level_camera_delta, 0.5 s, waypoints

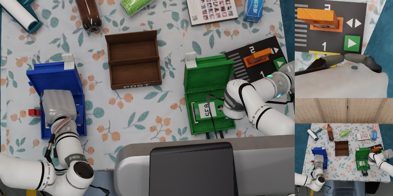R 399 1037 281, -18 94 29, 91 5 42, 0, tips -9 89 123, -7 116 129, -14 92 79, -32 91 75, -51 96 71. L -244 1040 152, -17 97 -17, -20 14 97, 55, tips -4 60 136, -3 135 144, 8 87 85, 26 89 81, 44 95 78. Camera 1102, 0 98 19, 100 0 0

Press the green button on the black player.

R503500519503497503500i500500500 L487500505500492500455t500500500i500500500r500500500
